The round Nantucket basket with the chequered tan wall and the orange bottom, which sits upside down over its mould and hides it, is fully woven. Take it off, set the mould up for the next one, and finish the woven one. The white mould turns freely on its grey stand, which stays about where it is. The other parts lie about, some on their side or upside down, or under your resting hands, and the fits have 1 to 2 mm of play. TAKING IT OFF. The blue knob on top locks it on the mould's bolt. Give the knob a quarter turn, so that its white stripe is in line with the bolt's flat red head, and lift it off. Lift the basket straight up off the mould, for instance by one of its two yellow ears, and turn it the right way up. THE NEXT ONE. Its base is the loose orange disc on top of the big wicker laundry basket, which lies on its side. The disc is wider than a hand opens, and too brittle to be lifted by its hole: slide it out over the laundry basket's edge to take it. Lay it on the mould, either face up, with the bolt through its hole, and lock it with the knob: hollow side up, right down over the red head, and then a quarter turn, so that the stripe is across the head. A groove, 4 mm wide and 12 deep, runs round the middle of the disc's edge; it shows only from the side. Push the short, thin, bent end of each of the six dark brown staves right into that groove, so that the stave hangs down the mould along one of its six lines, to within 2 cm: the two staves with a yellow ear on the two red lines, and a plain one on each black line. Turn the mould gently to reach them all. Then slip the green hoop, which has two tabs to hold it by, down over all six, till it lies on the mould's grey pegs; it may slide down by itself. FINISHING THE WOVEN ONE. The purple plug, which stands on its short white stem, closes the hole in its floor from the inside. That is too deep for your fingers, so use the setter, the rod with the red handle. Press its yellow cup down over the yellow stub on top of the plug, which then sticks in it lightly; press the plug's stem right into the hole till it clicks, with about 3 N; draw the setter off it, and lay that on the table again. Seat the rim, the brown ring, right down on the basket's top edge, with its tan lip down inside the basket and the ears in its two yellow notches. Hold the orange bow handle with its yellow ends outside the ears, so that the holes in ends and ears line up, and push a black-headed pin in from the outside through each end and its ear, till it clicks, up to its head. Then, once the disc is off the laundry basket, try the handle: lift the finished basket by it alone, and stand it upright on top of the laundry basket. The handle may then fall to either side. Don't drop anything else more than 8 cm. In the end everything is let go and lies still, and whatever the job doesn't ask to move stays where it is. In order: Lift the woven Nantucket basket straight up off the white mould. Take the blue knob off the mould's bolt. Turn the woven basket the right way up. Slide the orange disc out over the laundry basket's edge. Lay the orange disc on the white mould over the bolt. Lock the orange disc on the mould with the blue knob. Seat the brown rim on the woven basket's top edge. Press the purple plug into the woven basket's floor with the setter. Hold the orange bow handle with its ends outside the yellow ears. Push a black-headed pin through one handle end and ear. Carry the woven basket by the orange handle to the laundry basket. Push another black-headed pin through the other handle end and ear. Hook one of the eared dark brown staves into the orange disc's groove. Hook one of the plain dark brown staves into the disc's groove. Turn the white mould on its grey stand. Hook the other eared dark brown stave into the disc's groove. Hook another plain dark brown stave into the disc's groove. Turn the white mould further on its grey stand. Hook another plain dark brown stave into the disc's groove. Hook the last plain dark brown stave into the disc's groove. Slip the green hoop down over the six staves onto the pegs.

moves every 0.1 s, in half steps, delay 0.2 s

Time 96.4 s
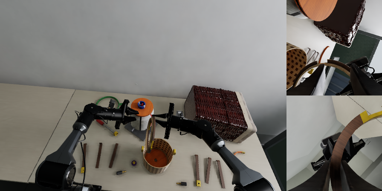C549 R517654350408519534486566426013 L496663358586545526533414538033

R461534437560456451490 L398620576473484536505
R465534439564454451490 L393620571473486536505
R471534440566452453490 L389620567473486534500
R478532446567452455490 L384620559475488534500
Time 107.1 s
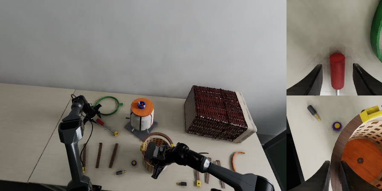C549 R517696313460590514540504592013 L428733395529595505558478579039

R498500500
R498502500
R498508500
R498514500
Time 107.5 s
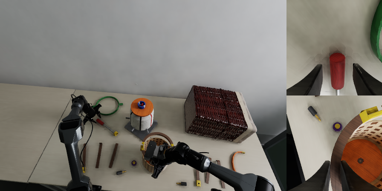C549 R517696313459590513540505592013 L428733395529595505558478579039

R498516500
R500518500
R500500500
hold
hold
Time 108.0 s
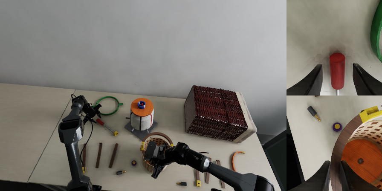C549 R517696313459590514540504592013 L428733395529595505558478579039

hold
R498500498500502500490
R496500498500504500490
R496500496500508500490
R494500496500508500490
R496500498500506500490
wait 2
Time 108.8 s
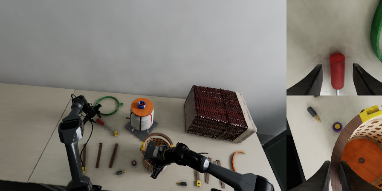C549 R517696313459590514542505591013 L428733395529595505558478579039

hold
hold
hold
hold
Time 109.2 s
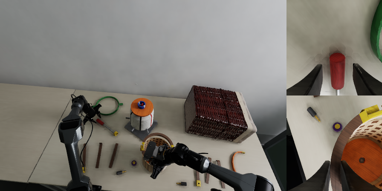C549 R517696312459590514543505590013 L428733395529595505558478579039

hold
R498502502
R498506500
R500512500
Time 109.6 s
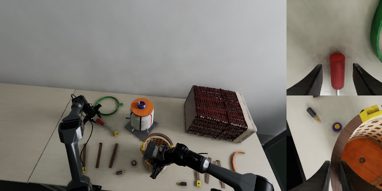C549 R517696313459590515543505590013 L428733395529595505558478579039

R500516500502500500490
R500518500
R502522498
R504526498
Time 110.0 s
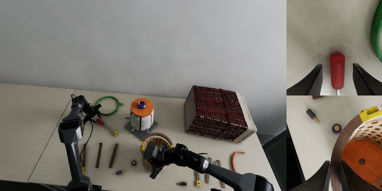C549 R516697313458590516544504590013 L428733395529595505558478579039

R506528496
R506528496
R504526498
R502524500
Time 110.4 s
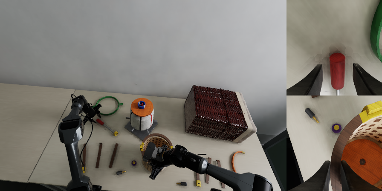C549 R516700313459590516544504590013 L428733395529595505558478579039

R502524500
R502524498
R502522498
R502522498
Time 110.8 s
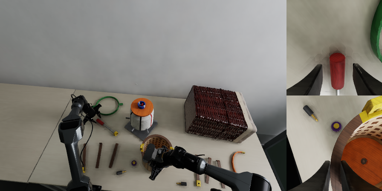C549 R516703313459590516544504590013 L428733395529595505558478579039

R502522498
R502522498
R502518496
R502516496
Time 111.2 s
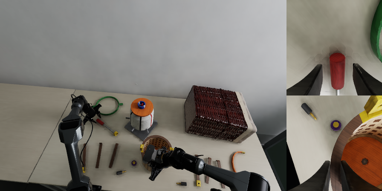C549 R516705313459590517544503590013 L428733395529595505558478579039

R500500500500500500490
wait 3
L502506500500500500495
L504514502500500500495
L506518502
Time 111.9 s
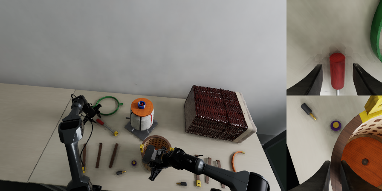C549 R516706313459590517544503590013 L428733395529595505558478579039

L506520502
L506524500
L508526499
L510522501
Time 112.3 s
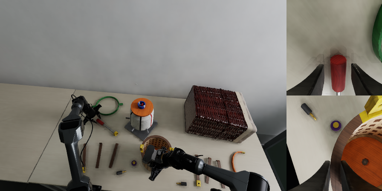C549 R516706313459590517544503590013 L428735395529596506557478579035

L510516501
L510512501
L508508499
L508508499
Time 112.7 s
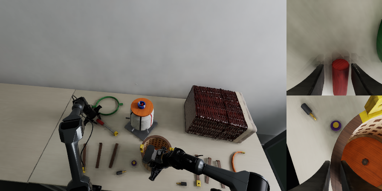C549 R516706313459590517544503590013 L428737395529596505557478579035

L508508499
L508508501
L508506501
L506504502
L504502502
hold
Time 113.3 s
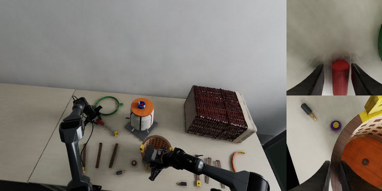C549 R516706313459590517544503590013 L429738395529596505557479579035

hold
L502500500500502500465
L500500500500500500465
L498498500500500500479
L498498500500500500479
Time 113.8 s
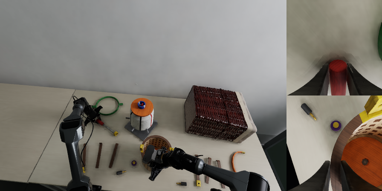C549 R516706313459590517544503590013 L429738395529595505557478579022

L498498500500500500479
hold
R500502500500500500514 L500490500
R500502500500500500513 L502480500
R500492500500500500509 L516450495512508495490
R500482498 L531420489521514492490
R498460498500504504515 L563392479543526491490
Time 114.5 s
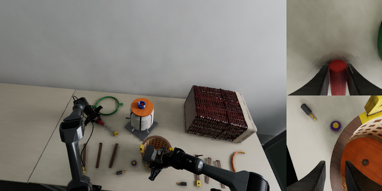C549 R516706313459590517544503590024 L429737394530595505558478579022

R494440498501508508515 L584380475559532489490
R482430497504518520509 L606382471570538496490
R472432496505526532500 L614386471575540504490
R469444494505526534500 L617392461575538514490
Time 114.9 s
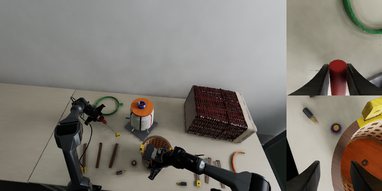C549 R515701313457589518546505589039 L440722390537591521566459562022

R472454496505524534500 L617398453576536518490
R484472497502514522500 L611404437576534522490
R494482498501508512500 L607406427576534524490
R500488500 L595412412574534526490
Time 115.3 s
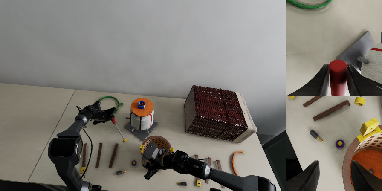C549 R510694312447581526556511582040 L460706382540579547580445524022

R502490500 L586416401574532526490
R502490500 L571424386572532526490
R502490500 L560428377574532526490
R502492502 L542436366574532522490
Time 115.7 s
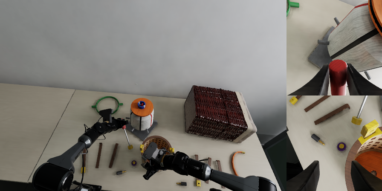C549 R509693312445579527558513581040 L478693366543561567588455483022

R502496500 L527442361574534520490
L508456369567532515490
L492470378563532513490
L487494413547522506490
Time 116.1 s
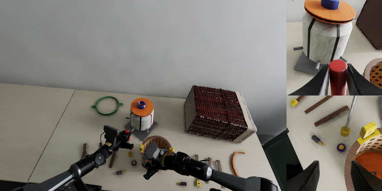C549 R510692312445579527558513581040 L487684342554537576584480450022

L489510443534514503490
L496512472520504498490
L501510488512500495490
L502502500506498494490
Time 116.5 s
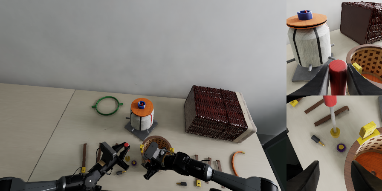C549 R510692312445579528558513581040 L486684327564521574576500435022

hold
L500494500
L498496502
L498496502
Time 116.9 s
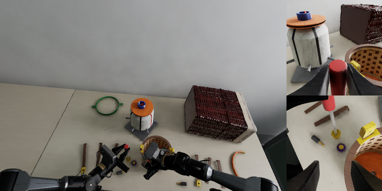C549 R510692312445579528558513581040 L487686326564518574576500435022

L498496502
hold
hold
hold
